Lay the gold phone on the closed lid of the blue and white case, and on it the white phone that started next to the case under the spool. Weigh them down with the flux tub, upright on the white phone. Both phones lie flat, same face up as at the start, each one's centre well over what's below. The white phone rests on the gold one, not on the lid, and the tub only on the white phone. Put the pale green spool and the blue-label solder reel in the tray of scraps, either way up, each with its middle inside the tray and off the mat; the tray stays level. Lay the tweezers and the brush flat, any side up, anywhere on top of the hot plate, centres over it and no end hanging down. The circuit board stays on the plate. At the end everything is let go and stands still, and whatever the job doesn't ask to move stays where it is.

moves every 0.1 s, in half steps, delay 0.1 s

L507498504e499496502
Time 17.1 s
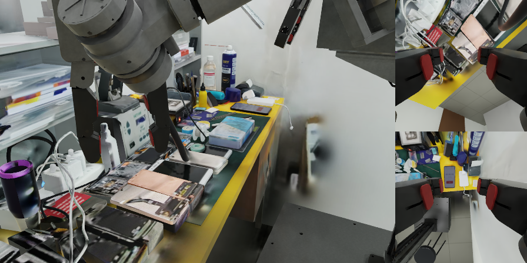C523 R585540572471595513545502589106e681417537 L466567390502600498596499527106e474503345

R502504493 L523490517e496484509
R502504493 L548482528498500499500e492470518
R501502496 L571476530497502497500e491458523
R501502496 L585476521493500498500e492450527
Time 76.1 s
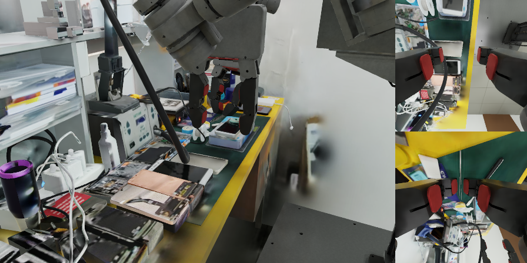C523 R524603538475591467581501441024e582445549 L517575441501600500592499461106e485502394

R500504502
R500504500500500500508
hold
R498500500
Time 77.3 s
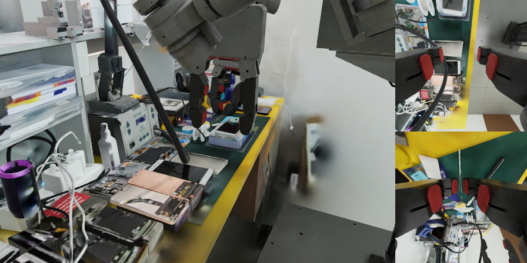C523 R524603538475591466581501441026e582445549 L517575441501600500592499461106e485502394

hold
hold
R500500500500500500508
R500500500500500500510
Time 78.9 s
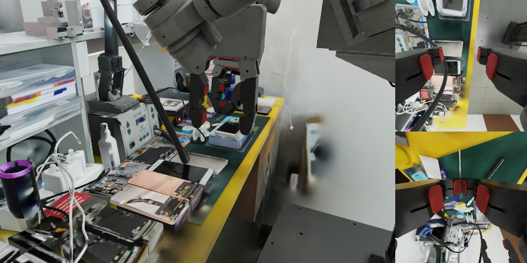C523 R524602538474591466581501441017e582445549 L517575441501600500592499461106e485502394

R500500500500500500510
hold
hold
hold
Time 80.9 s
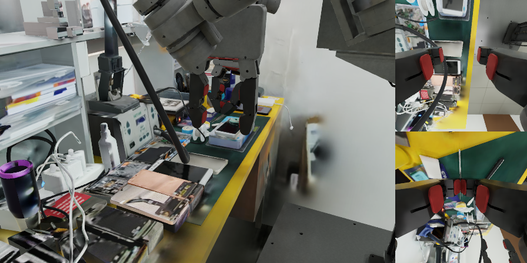C523 R524602538474591467581501441018e583445549 L517575441501600500592499461106e485502394

hold
hold
hold
R500500500500500500508
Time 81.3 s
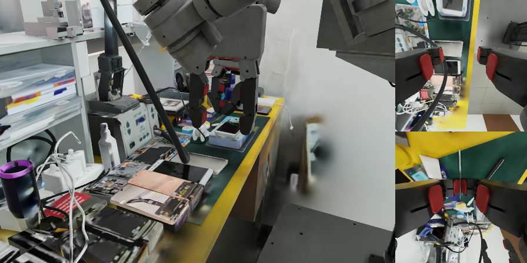C523 R524602538474591467581501441017e583445549 L517575441501600500592499461106e485502394

R500500500500500500509
hold
hold
hold
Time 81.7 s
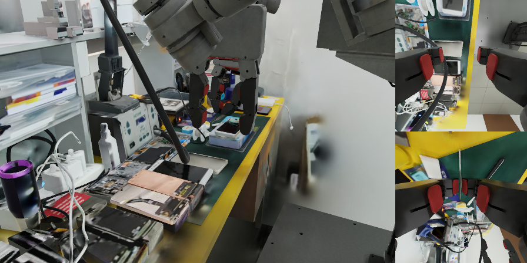C523 R524602538474591467581501441014e583445549 L517575441501600500592499461106e485502394

R500500500500500500511
R500498500500500500507
hold
hold
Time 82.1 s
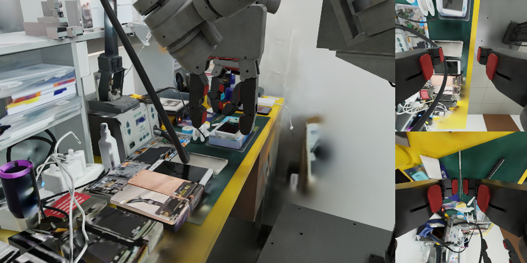C523 R524602538474591467580501441019e583445549 L517575441501600500592499461106e485502394

R500500500500500500506
R500500500500500500511
hold
hold
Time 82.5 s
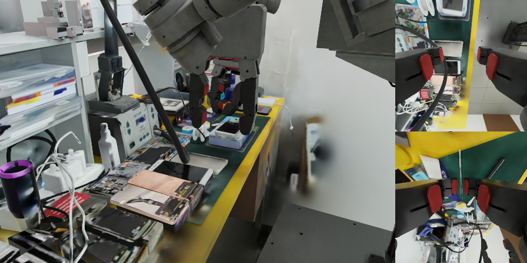C523 R524602538474591467580501441026e583445549 L517575441501600500592499461106e485502394

hold
hold
R500500500500500500510
R500500500500500500508
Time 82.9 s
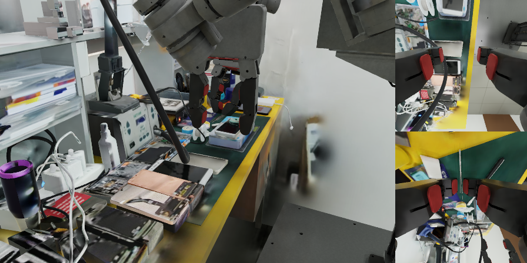C523 R524602538474591467580501441026e583445549 L517575441501600500592499461106e485502394

hold
hold
hold
R500500500500500500511
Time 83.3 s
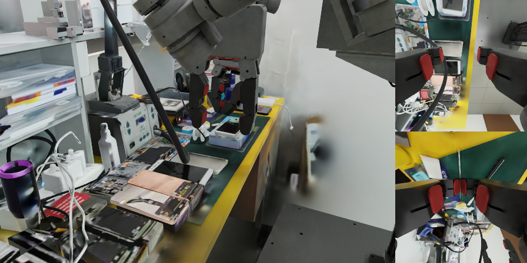C523 R524602538474591467580501441017e583445549 L517575441501600500592499461106e485502394

R500500500500500500509
hold
hold
hold
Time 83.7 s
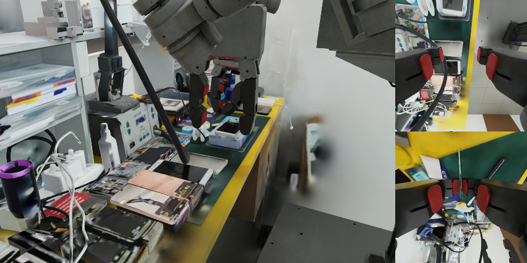C523 R524602538474591467580501441014e583445549 L517575441501600500592499461106e485502394

R500500500500500500511
hold
hold
hold
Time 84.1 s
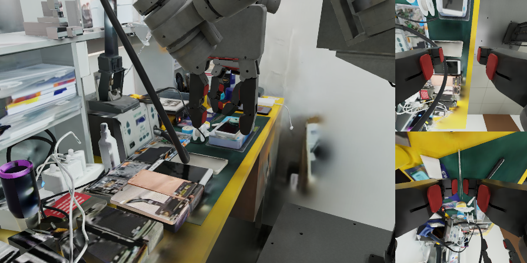C523 R524602538474591467580501441019e583445549 L517575441501600500592499461106e485502394

R500500500500500500506
R500502500
R502502500500500500490
R501504498500500500475
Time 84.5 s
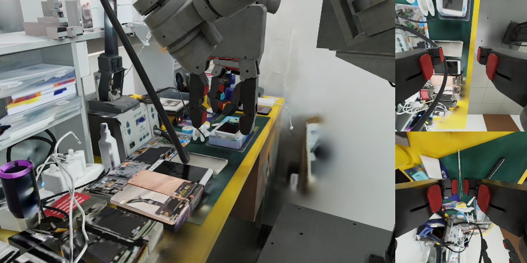C523 R524602538474591467581501441021e583445549 L517575441501600500592499461106e485502394

R500504500500500500486
R498506500
R500508498
R500508498
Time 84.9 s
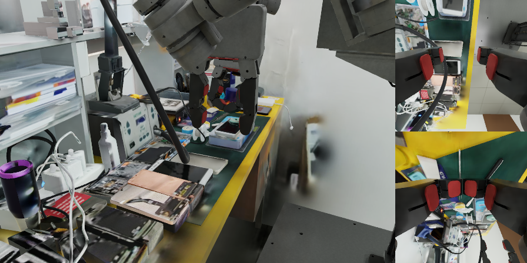C523 R525603538475591466581501441001e582446549 L517575441501600500592499461106e485502394

R500506500
R500504500
hold
R500492500
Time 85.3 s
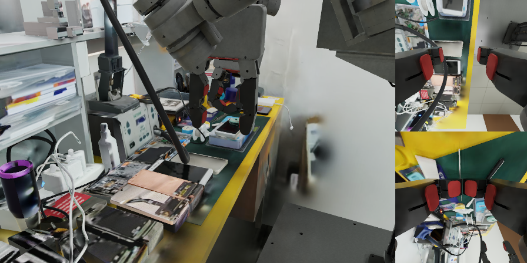C523 R525604538475591466581501441001e582446550 L517575441501600500592499461106e485502394

R500482500
R493466506
R488452509
R491470506
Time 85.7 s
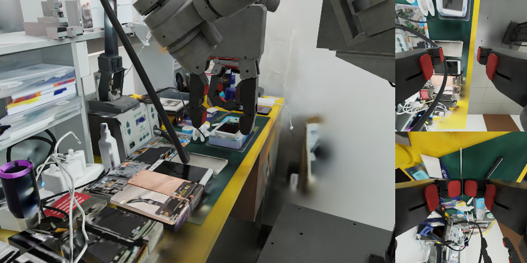C523 R523599538474591466580501440001e583444549 L517575441501600500592499461106e485502394

R499492502
R502502500
hold
hold
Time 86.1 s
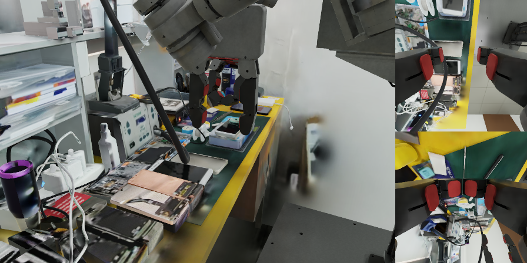C523 R522596539474591467580501441001e584442548 L517575441501600500592499461106e485502394

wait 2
R502500493498500500500e499502504
R507502480490502502500e499508513
R512502466483504504500e497514523
R510500456477508508500e497520532
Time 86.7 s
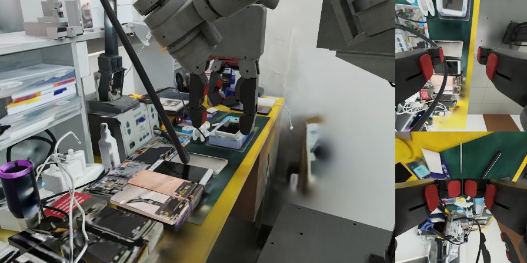C523 R524597536473589463581499441001e584443549 L517575441501600500592499461106e485502394

R505496460474512512500e499524537
R499492469475516516500e498528542
R491490488480518519500e500528543
R485490508484522518500e502530541
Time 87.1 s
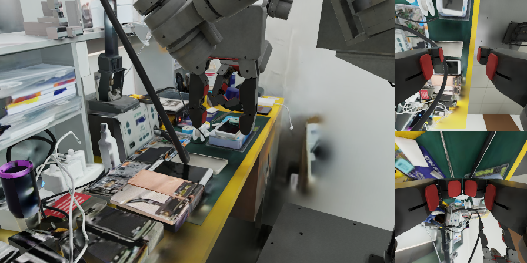C523 R525596528461578450576496435001e584448557 L517575441501600500592499461106e485502394

R486492526490522517500e503528536
R490496535496520515500e504524532
R494500536498516511500e504518524
R497502523499510506500e501512514
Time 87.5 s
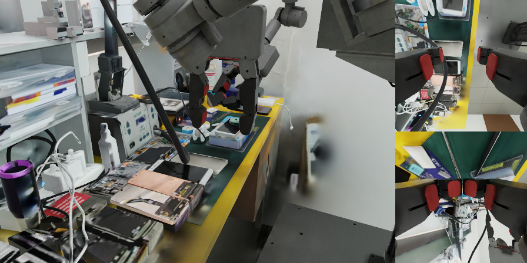C523 R523595533445569452566500425001e584453564 L517575441501600500592499461106e485502394

R500500508e501504506
hold
hold
hold
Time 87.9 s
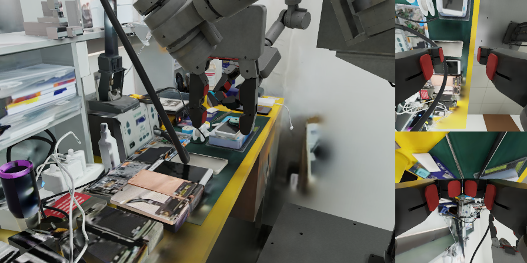C523 R523595535443568454563501422001e584455566 L517575441501600500592499461106e485502394

hold
R498502500500500500519
R496504501500500500519
R499504502500502500517
R497504503500502500495
R497504503
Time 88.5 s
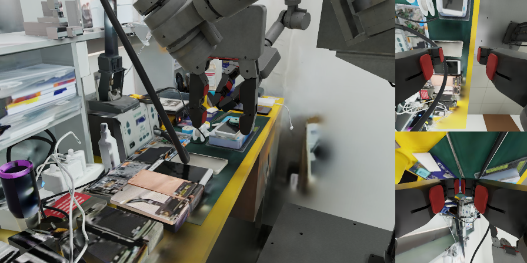C523 R522595535442567454563501422023e584455566 L517575441501600500592499461106e485502394

R498504500
R498504500
R500504500
R500504500
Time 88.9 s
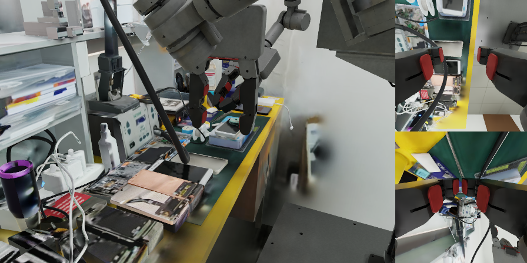C523 R522596535442567454563501422013e584456566 L517575441501600500592499461106e485502394

R498506500500500500508
R498506500500500500510
R500504500
R500504500
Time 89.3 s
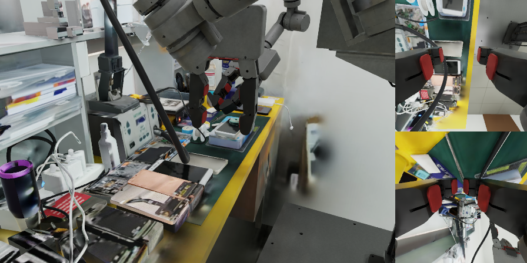C523 R522597535442567454562501422024e583457566 L517575441501600500592499461106e485502394

R500504500
R500506500
R498506500500500500506
R499504502500500500508
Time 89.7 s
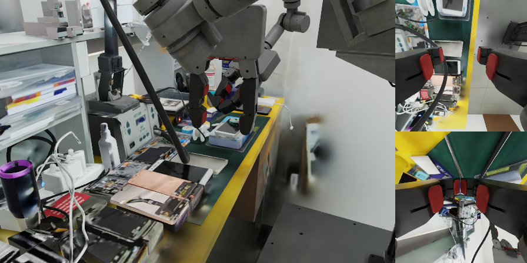C523 R522598535442567454562500422016e583458566 L517575441501600500592499461106e485502394

R500504502500500500508
R500506500
R500506500
R498504500
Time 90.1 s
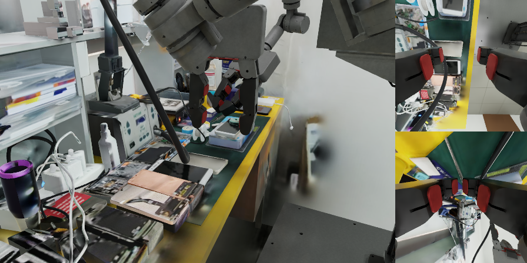C523 R522599535442567454562500422019e583459567 L517575441501600500592499461106e485502394

R498506500
R500506500500500500506
R500506500500500500508
R500504500500500500514
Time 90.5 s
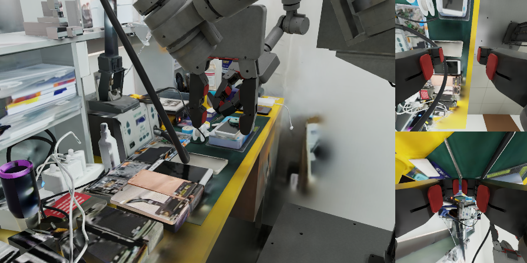C523 R522600535442567454563500422020e582460567 L517575441501600500592499461106e485502394

hold
R499502502
R498504500
hold
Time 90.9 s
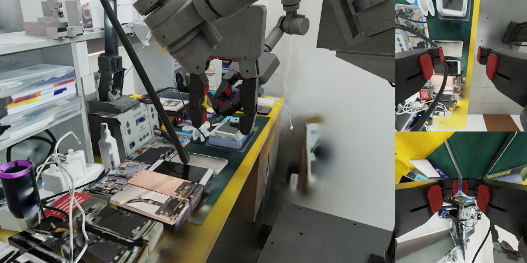C523 R522601535442567454563500422016e582460567 L517575441501600500592499461106e485502394

R500502500500500500505
R500504502502500500508
R500504502500500500509
R498504500
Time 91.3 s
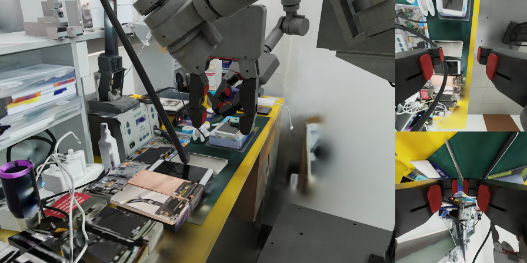C523 R521601536442568455562501422024e582460567 L517575441501600500592499461106e485502394

hold
R500504500
hold
R500504502
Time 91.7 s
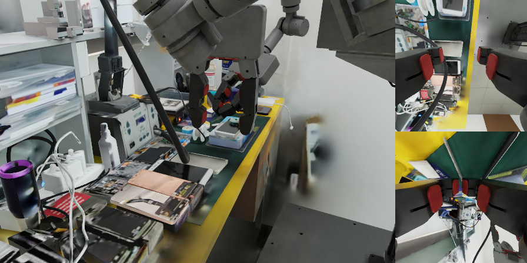C523 R521602535442567454562500422013e582461567 L517575441501600500592499461106e485502394

R500504502502500500507
R500504500502500500510
hold
R500504502
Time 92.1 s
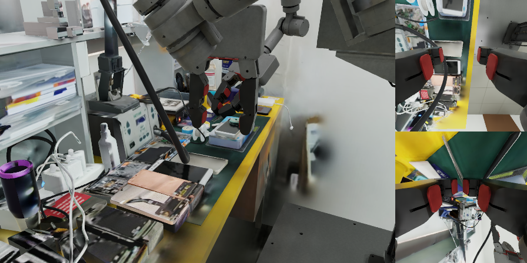C523 R521602536442567455562501421020e582461567 L517575441501600500592499461106e485502394

R500506502
R498504500500498500490
R500506498500498500492
R500504498
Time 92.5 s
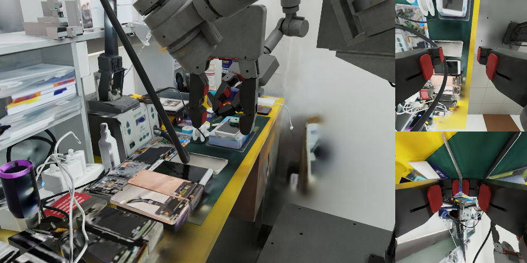C523 R521602535442567454562500422009e582462567 L517575441501600500592499461106e485502394

R498504500
R498506500502500500489
R500500500500500500504
R500500500
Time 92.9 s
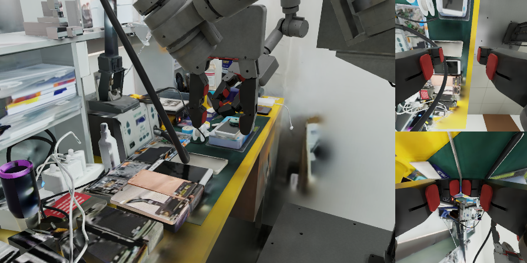C523 R521602536442567454562501422002e582462568 L517575441501600500592499461106e485502394

R497504497500500500505
R500504500
hold
hold
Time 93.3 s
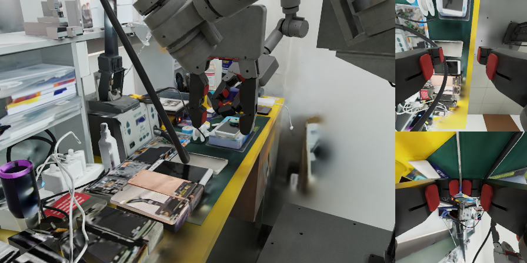C523 R520602535441567454562501422003e582462568 L517575441501600500592499461106e485502394

hold
hold
R505508497
R505510495
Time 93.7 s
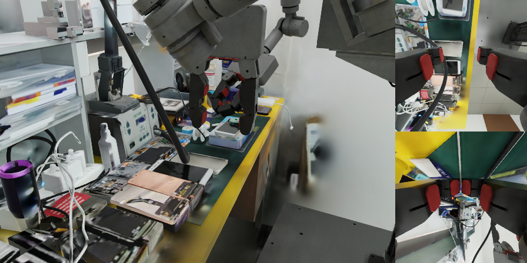C523 R520601536441567454562502422003e582462568 L517575441501600500592499461106e485502394

R501504498
hold
hold
hold
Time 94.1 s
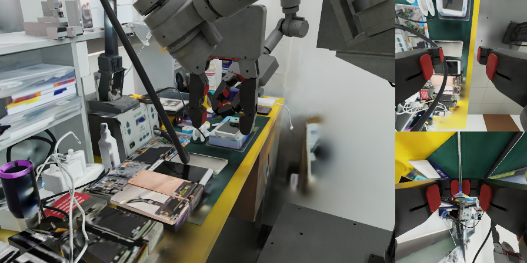C523 R520602535441567454562501422003e582462568 L517575441501600500592499461106e485502394

hold
hold
hold
hold
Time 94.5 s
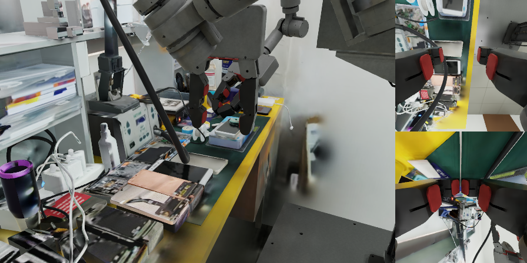C523 R520602535441567454562501422003e582462568 L517575441501600500592499461106e485502394

hold
hold
hold
hold
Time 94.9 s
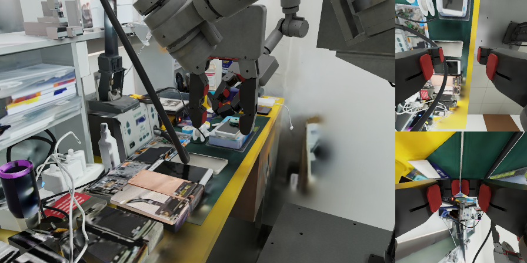C523 R520602535441567454562501422003e582462568 L517575441501600500592499461106e485502394

hold
hold
hold
hold
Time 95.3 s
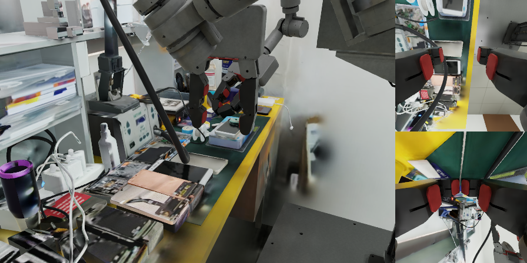C523 R520602535441567454562501422003e582462568 L517575441501600500592499461106e485502394

hold
hold
hold
hold
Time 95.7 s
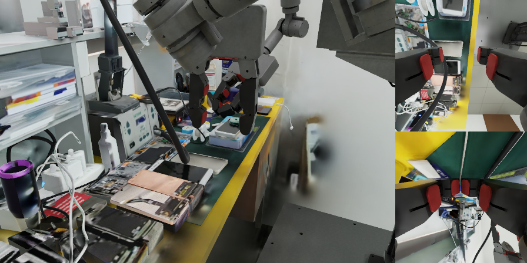C523 R520602535441567454562501422003e582462568 L517575441501600500592499461106e485502394

hold
hold
hold
hold
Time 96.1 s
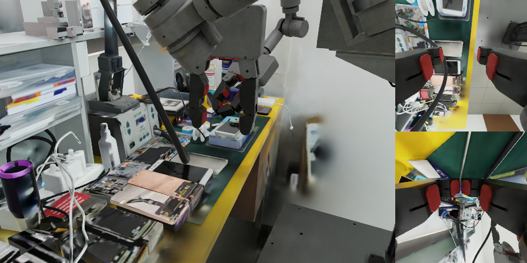C523 R520602535441567454562501422003e582462568 L517575441501600500592499461106e485502394

hold
hold
hold
hold
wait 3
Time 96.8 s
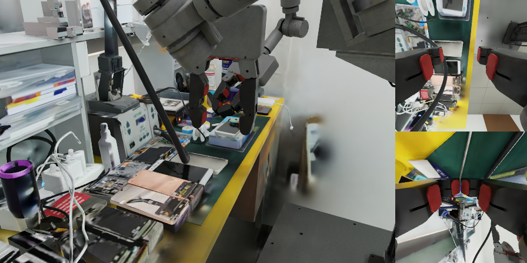C523 R520602535441567454562501422003e582462568 L517575441501600500592499461106e485502394

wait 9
R498502500500500500496
R498504499
R500504498
R498504499
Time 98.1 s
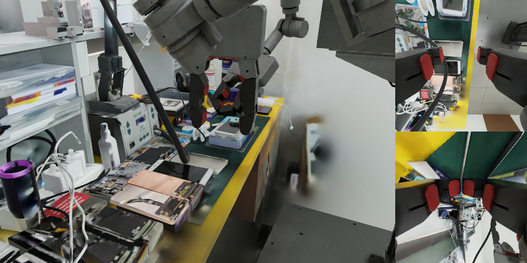C523 R521603535442567454562501422002e582462568 L517575441501600500592499461106e485502394

hold
hold
R500492500
R498484500
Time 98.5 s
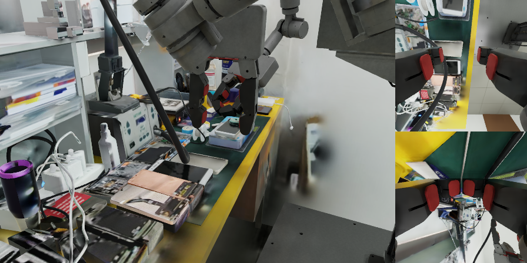C523 R520603535442567454562501422002e582462567 L517575441501600500592499461106e485502394

R498472499
R500464500
R498478500
R498494500
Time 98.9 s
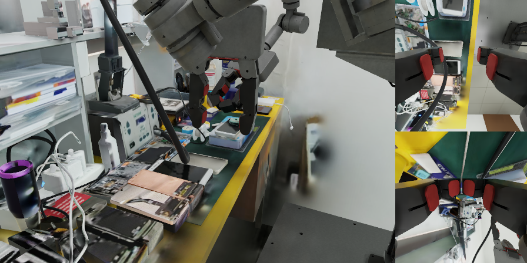C523 R520597535441567455562501421002e583458566 L517575441501600500592499461106e485502394

hold
hold
R465482500501506498499e499476478
R393436499501520498499e501434436
R350398493502530500499e509410407
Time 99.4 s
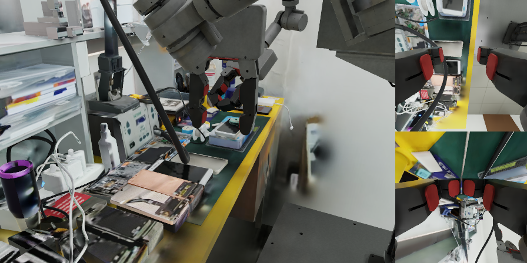C523 R515595535441569457559500419002e583454563 L517575441501600500592499461106e485502394

R384410489500526502499e514428421
R453460495500512502499e508470465
R494496501
hold
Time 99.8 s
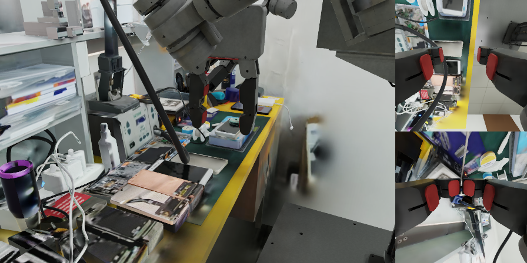C523 R495580533435568466547501412002e585442550 L517575441501600500592499461106e485502394

hold
hold
R482506502501502498499e495504497
R438516509503508497499e485516489
R392520512503514497499e473530482
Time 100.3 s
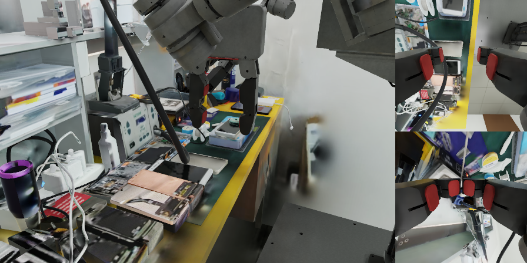C523 R492581535435569468545501411002e584443549 L517575441501600500592499461106e485502394

R366516508501520498499e468538479
R375504501498522499499e473534480
R419498497498516500499e482522486
R470502497500506500499e492510494
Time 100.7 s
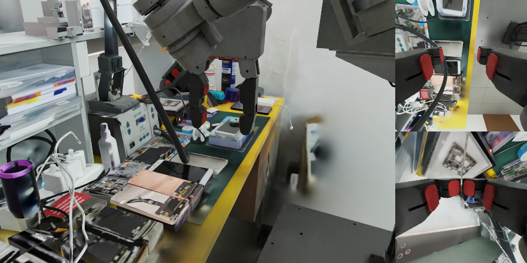C523 R466582536431569477532501405002e579449546 L517575441501600500592499461106e485502394

R496502499
hold
hold
hold
